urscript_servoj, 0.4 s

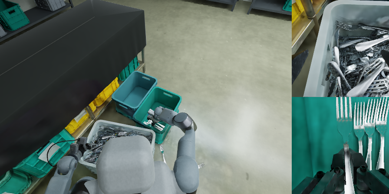R joints 10 72 -94 44 75 -31 -25, 603 -153 105, 13 17 -98, 79 -61 0, 8. L joints 105 -45 -56 -125 -44 36 7, 413 337 361, 77 -20 -61, -26 -97 -1, 101. Camera -107 -56 1471, 62 -4 -79, -10 -99 -3
servoj([0.1776, 1.2532, -1.6428, 0.7754, 1.3104, -0.5434, -0.4338]) # right
rq_move(234) # right
servoj([1.8399, -0.7881, -0.9790, -2.1895, -0.7733, 0.6251, 0.1184]) # left
rq_move(0) # left

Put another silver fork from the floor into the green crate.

servoj([0.1514, 1.3200, -1.7001, 0.6671, 1.3285, -0.5285, -0.4794]) # right
rq_move(255) # right
